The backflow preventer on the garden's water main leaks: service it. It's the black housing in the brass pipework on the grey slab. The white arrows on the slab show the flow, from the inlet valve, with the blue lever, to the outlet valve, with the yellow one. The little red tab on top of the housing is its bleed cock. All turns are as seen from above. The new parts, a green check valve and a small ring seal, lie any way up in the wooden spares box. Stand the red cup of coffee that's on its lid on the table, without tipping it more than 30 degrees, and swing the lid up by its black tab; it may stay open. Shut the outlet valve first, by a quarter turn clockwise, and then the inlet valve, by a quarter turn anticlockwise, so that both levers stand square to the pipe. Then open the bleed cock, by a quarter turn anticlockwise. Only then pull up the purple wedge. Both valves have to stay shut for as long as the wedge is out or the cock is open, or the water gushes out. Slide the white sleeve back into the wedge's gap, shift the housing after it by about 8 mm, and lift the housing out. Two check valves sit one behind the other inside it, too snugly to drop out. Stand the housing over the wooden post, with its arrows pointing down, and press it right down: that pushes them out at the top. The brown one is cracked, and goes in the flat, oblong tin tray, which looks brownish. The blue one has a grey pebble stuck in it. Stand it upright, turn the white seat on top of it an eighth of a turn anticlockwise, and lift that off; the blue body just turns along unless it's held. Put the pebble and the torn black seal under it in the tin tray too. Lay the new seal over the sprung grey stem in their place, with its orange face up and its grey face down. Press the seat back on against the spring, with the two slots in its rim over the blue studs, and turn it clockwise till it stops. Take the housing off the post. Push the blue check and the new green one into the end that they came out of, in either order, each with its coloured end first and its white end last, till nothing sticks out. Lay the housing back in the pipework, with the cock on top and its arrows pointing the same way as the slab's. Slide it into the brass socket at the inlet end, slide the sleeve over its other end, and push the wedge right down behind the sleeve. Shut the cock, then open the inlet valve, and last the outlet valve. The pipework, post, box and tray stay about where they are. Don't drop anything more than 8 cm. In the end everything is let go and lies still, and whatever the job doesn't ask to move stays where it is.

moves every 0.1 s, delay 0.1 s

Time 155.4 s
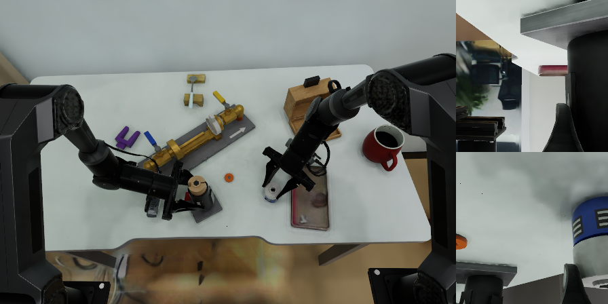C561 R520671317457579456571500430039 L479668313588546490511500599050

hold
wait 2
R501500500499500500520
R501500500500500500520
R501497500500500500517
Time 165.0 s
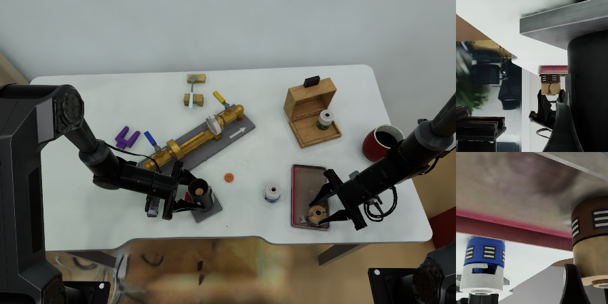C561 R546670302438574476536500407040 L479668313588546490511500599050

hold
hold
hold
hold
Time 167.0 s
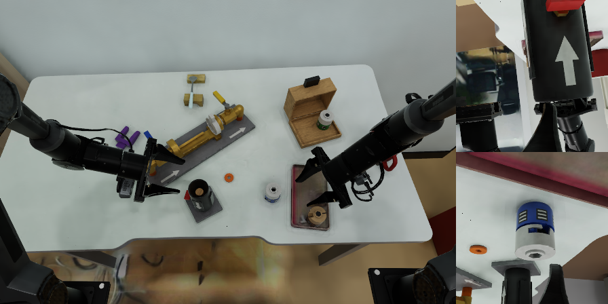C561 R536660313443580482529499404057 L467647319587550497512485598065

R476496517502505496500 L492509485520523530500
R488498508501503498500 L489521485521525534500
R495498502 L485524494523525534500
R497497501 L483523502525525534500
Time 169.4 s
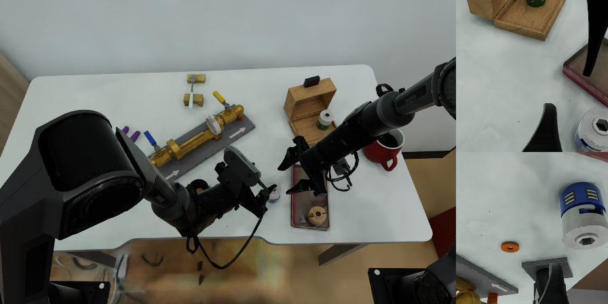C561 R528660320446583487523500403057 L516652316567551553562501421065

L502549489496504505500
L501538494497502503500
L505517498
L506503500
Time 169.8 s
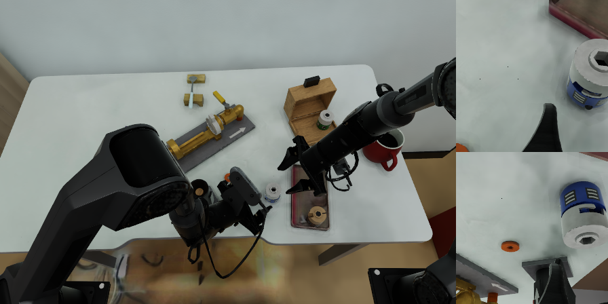C561 R528659320446583487523500403057 L514670312564560547558501419065

L507494501502501496500
L508492502502501496500
L508492502502501496500
L507493502502501496500
L507493501502501496500
L507493501502501496500
L507493501502501496500
L507493501502501496500
L507493501502501496500
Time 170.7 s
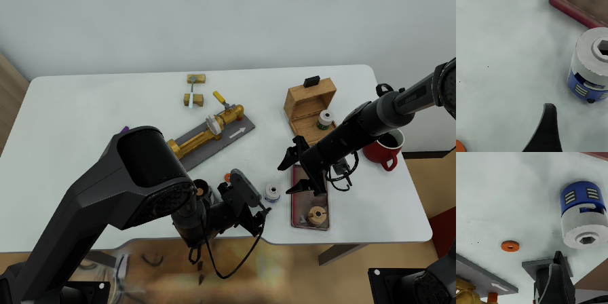C561 R528659320446583487523500403057 L515671312564561547558501419065

L506494501502501497500
L505496500
L503498500
L502499499
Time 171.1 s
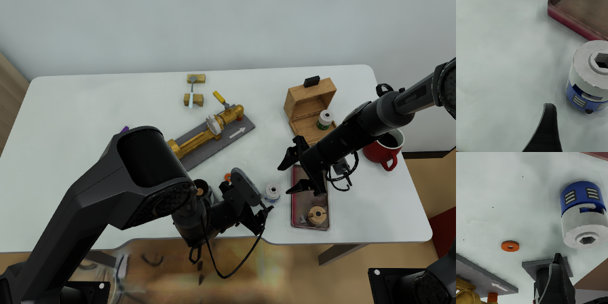C561 R528659320446583487523500403057 L516670312566558548558501419065

L502499499
L502499499
L502499499
L502499499
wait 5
R498503500
R497506499
R494512499
R492518498
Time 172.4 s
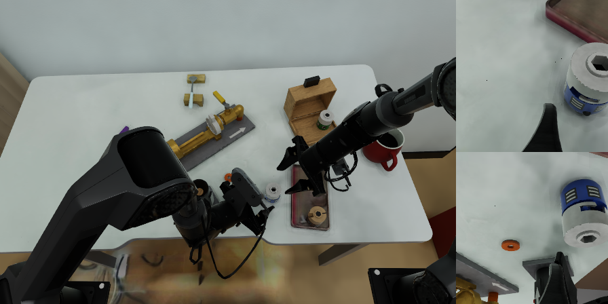C561 R527660320446583487523500403057 L516669312566558548558501418065

R490522497
R490523498
R490523498
R490522499
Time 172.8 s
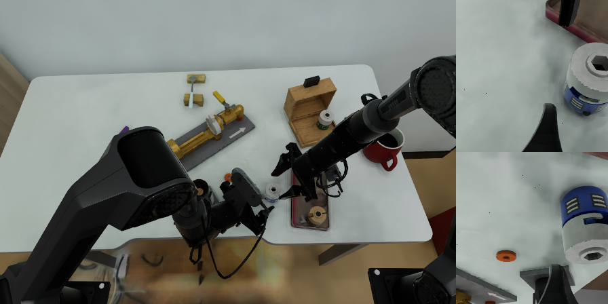C561 R524666318446583487522499403057 L516669312566558548558501418065

R491518501
R493514503
R496509504
R498505504
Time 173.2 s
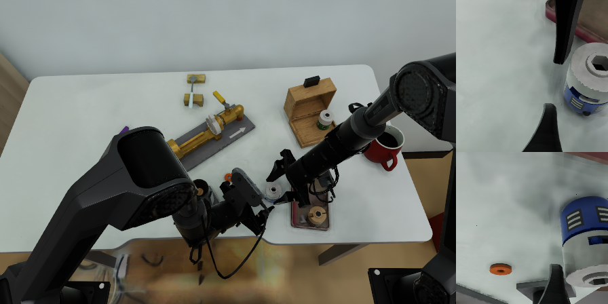C561 R521671317446583486522498403057 L516669312566558548558501418065

R499503504
R499503504
R499503504
R500503503
R500503503
R500503503
R500503503
R500503503
R500503503
R500503502
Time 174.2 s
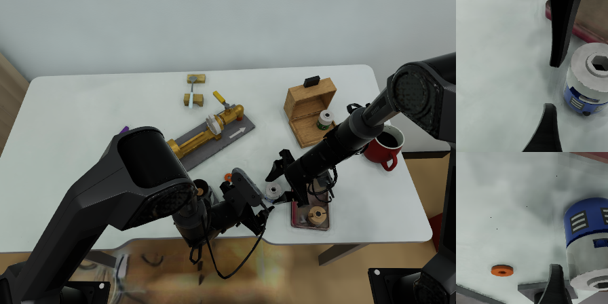C561 R521671317446583487522499403057 L516669312566558548558501418065

R500502502
hold
hold
hold
R500500500500500500460
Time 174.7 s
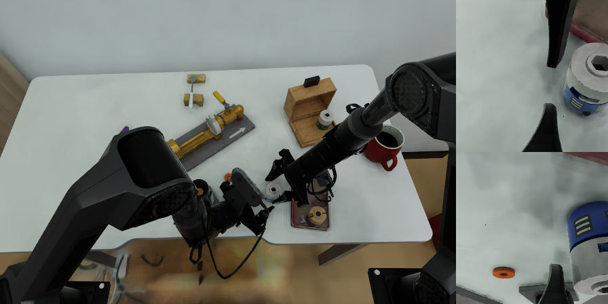C561 R521672318446583487523500403057 L516669312566558548558501418065

R500500500500500500460
R500500500500500500460
R500500500500500500462
R500500500500500500462
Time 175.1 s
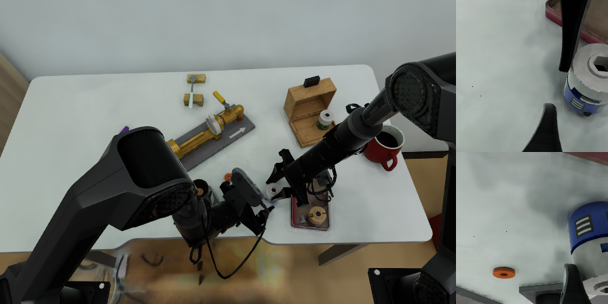C561 R521672318446583487523500403039 L516669312566558548558501418065

R500500500500500500462
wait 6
L502503501
L504506503
L509512506
L511517508
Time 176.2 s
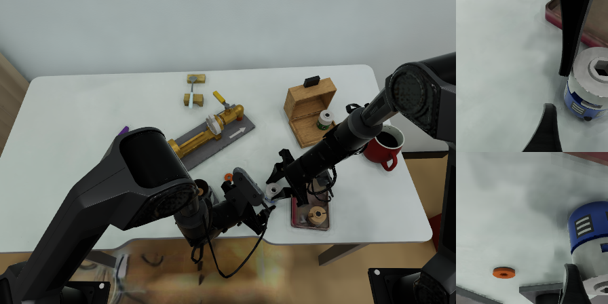C561 R521672318446583487523500403039 L518670313567557548558501418065

L513520509
L512522509
L509520508
L506517506
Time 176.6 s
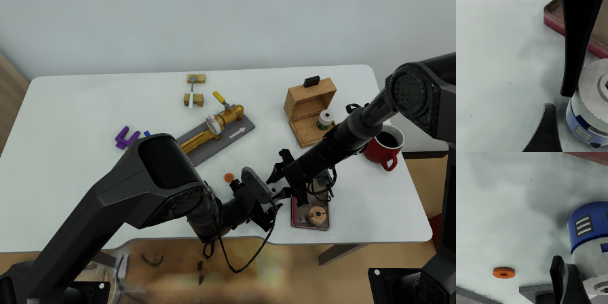C561 R521672318446583487523500403039 L523675316568556548558501418065

L501512504
L498507502
L496505501
L496505501
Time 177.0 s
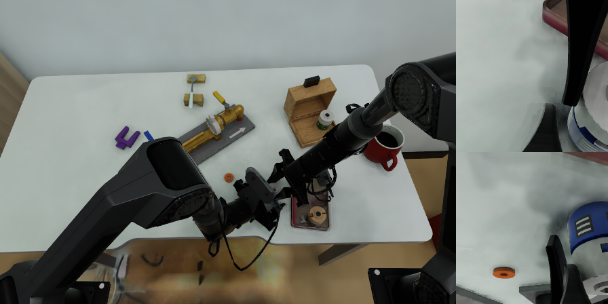C561 R521672318446583487523500403039 L524678317567556548558500418065

L496504501
L496504501
L496504502
L496504501
L496504501
L496504501
L496504501
L496504501
L496504502
L497503501
L498502501
hold
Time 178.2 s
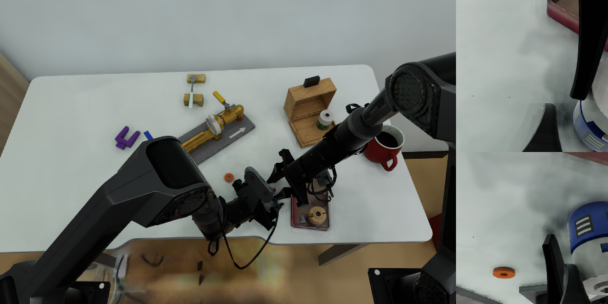C561 R521672318446583487523500403039 L524678317567557548558500419065

hold
L500501500500500500460
L500501500500500500460
L500501500500500500460
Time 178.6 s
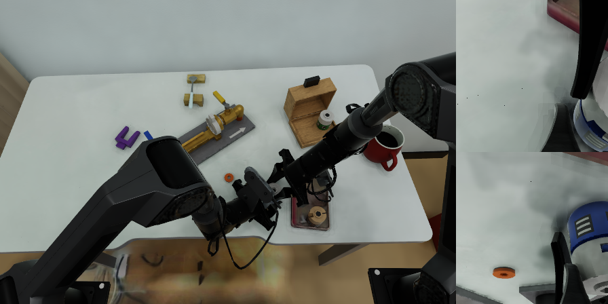C561 R521672318446583487523500403039 L524678317566558548558500419046

L500500500500500500461
L500500500500500500461
L500500500500500500461
hold
